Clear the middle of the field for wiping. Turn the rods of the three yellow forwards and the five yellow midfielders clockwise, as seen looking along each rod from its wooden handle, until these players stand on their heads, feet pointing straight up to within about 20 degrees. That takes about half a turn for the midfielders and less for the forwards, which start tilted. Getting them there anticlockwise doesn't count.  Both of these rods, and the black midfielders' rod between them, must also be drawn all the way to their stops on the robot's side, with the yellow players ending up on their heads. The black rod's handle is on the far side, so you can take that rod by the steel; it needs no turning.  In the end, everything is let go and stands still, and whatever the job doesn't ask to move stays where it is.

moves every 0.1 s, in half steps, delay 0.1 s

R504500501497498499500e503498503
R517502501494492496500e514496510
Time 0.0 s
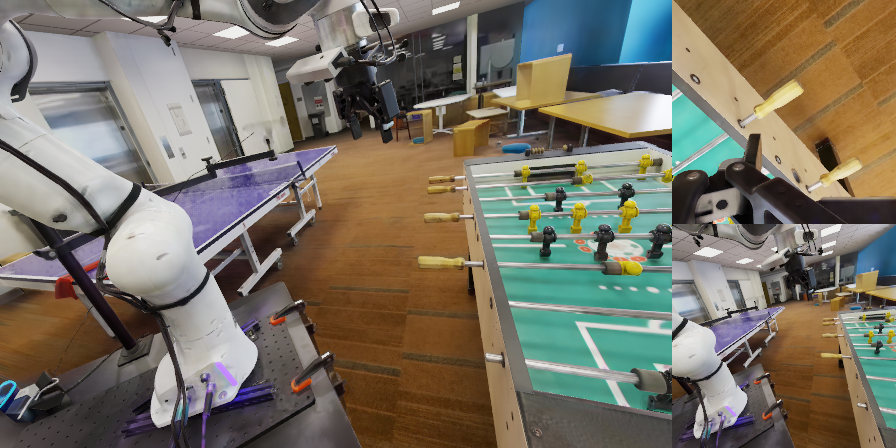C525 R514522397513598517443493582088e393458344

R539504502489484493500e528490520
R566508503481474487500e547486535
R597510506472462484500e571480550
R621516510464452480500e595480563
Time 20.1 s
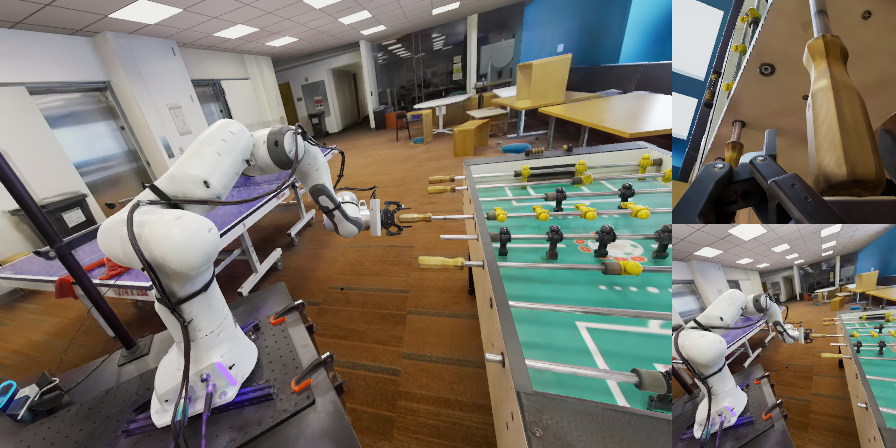C525 R553618503597523509484585450068e449518427

R485502475415502535500
R489502480426500531500
R493502485443500525500
R494504487456500521500
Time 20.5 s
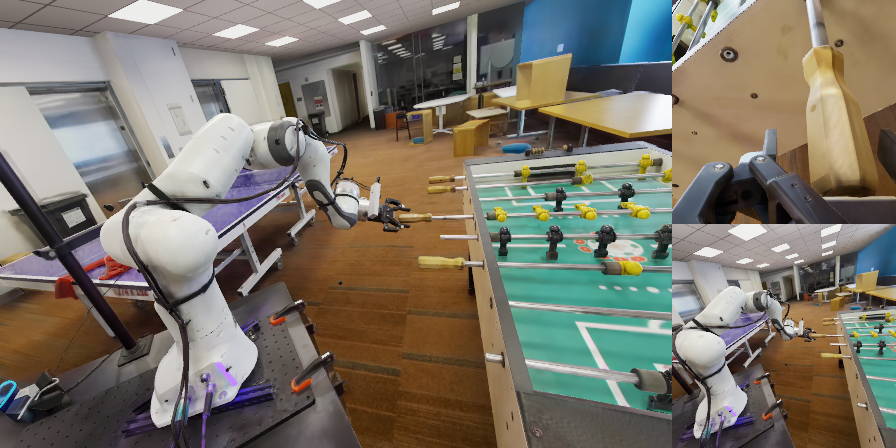C525 R552619502593537496474557422068e451515425

R496504487473502513481
R496504487484502509481
R496504487491504505473
R495504485493504504484
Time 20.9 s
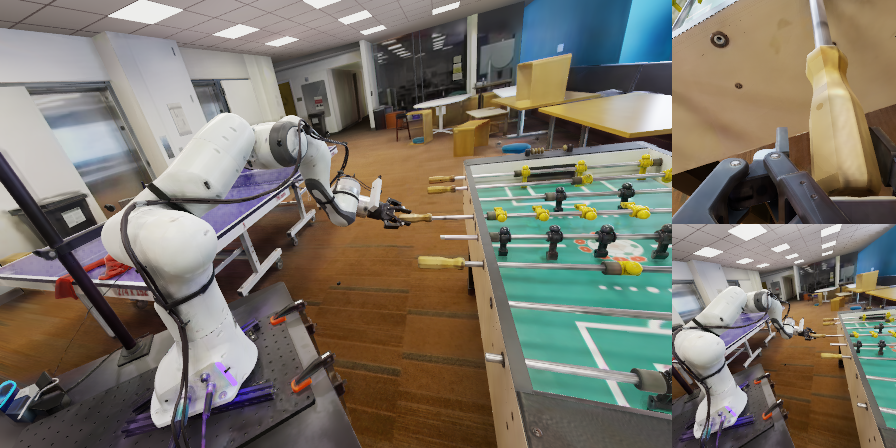C525 R552618501591540494473548416046e452515425

R496504487495504504460
R496498495495502504461
R494496496510502499463
R493496498523502494463
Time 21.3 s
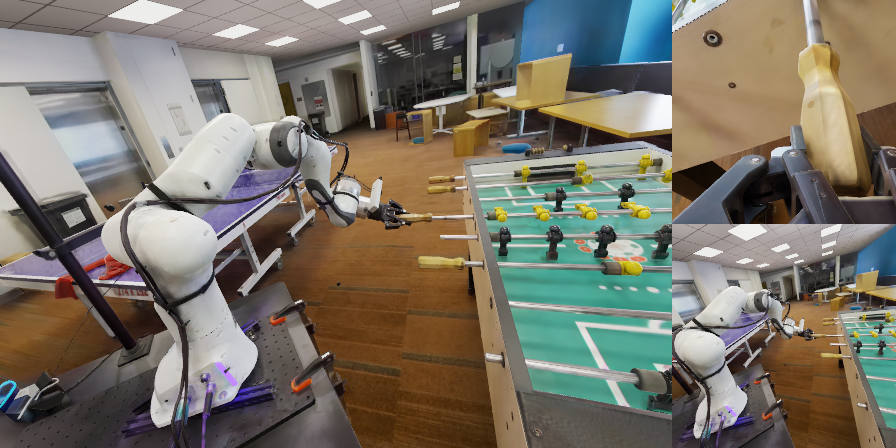C525 R551619500591541493472547416037e452515425

R488494502549502484463
R484494503570500477490
R480492504582498473490
R475492506587498471490
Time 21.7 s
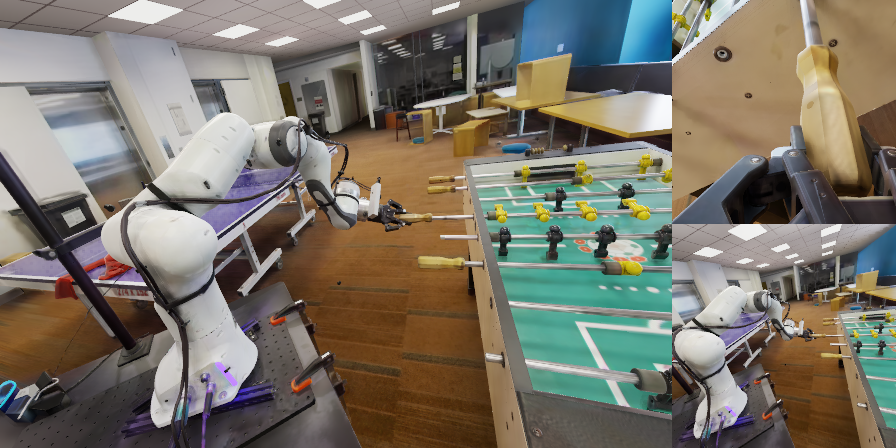C525 R552619501594533501476570432037e451515425

R471492508587496471490
R469492508589496470490
R470492506589496470490
R472492505590496468490
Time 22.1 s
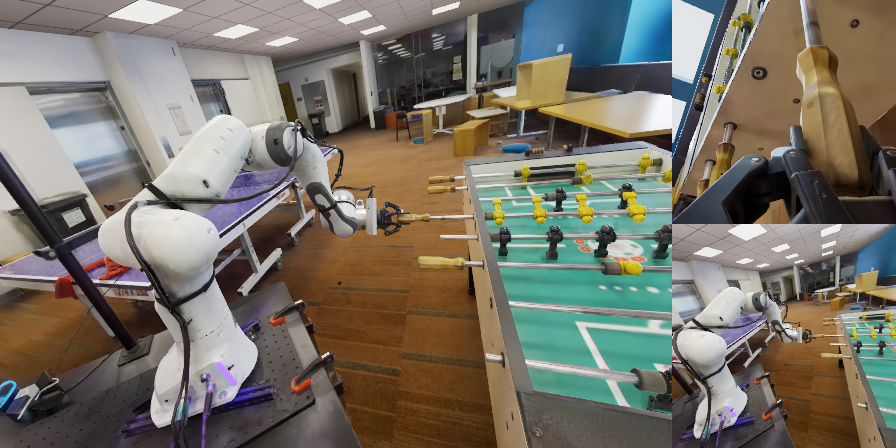C525 R549618502598516511489594468037e448517427

R474492504590496468490
R472492503590496468490
R468494504589496468490
R464494506588494467490
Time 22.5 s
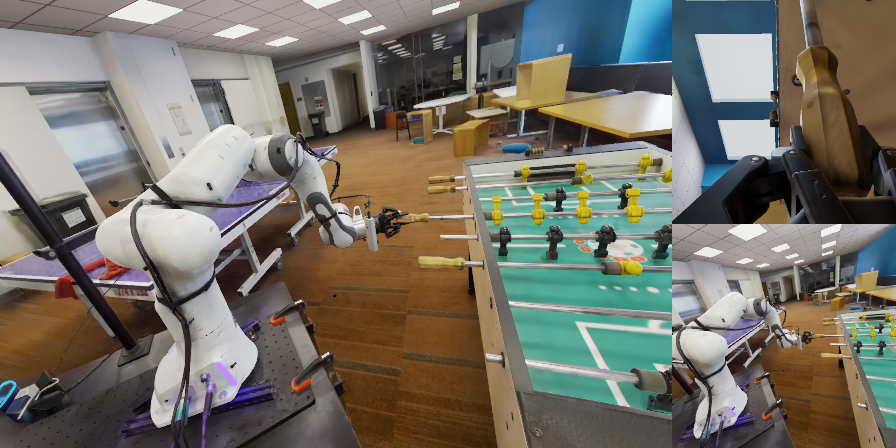C525 R549617502599495513503599511037e446525430

R460494507578494470490
R458496508566494472490
R458498508544494481490
R458500508525496487490
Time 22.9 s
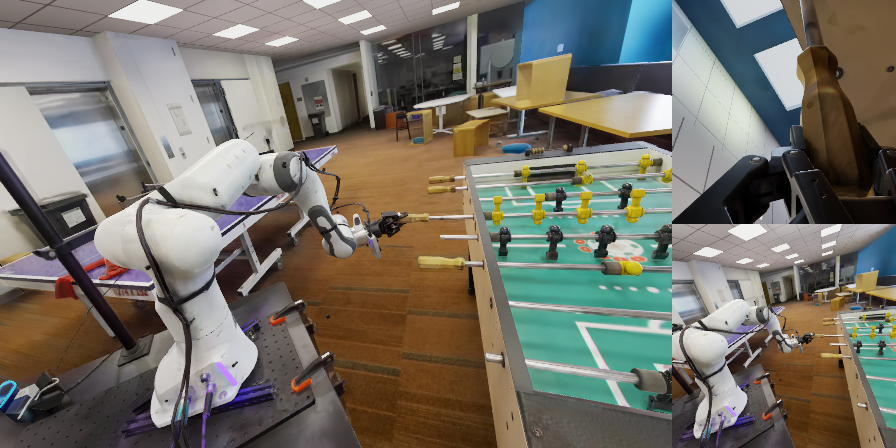C525 R549616502598480509515589543037e445535431

R459500509514496491490
R459500509508496493490
R459500509504496494490
R459500509504496494490
